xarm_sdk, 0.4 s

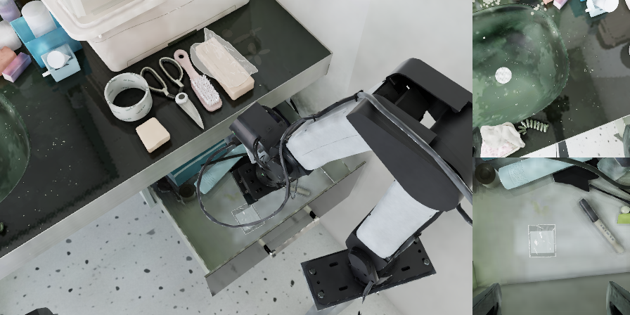R 225 -139 216, 29 8 -95, 24 -97 -1, 74. L 274 293 575, 49 1 -87, 0 -100 -1, 98. Camera -118 11 1023, 44 -13 -89, -28 -96 0
right.set_servo_cartesian([225.5, -139.1, 215.8, -179.4, -17.6, 14.0])
right.set_gripper_position(638)
left.set_servo_cartesian([274.3, 292.9, 574.8, -179.0, -29.5, -0.7])
left.set_gripper_position(850)

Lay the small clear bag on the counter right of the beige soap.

right.set_servo_cartesian([224.7, -120.7, 84.7, -180.1, -8.3, 14.3])
right.set_gripper_position(594)
